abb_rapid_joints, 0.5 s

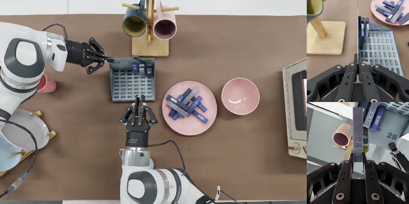R joints 43 17 13 -121 -111 112 -61, 531 42 173, 99 -7 -11, 3 94 -34, 18. L joints -1 29 -12 -91 -52 116 108, 683 157 132, 1 -77 -63, -100 -1 0, 3. Camera 439 -1 854, 12 0 -99, -1 -100 0
T_ROB_R: MoveAbsJ [43.1,17.2,12.9,-120.7,-110.8,111.8,-60.8], vmax, fine, tool0;
T_ROB_R: g_MoveTo 17.8;
T_ROB_L: MoveAbsJ [-1.1,29.4,-12.1,-91.0,-51.9,116.5,107.8], vmax, fine, tool0;
T_ROB_L: g_MoveTo 3.2;

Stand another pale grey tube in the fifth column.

T_ROB_R: MoveAbsJ [39.4,25.6,10.3,-113.2,-121.2,115.2,-43.4], vmax, fine, tool0;
T_ROB_R: g_MoveTo 0.3;
T_ROB_L: MoveAbsJ [-1.2,29.8,-11.9,-90.7,-51.1,116.0,107.5], vmax, fine, tool0;
T_ROB_L: g_MoveTo 0.1;
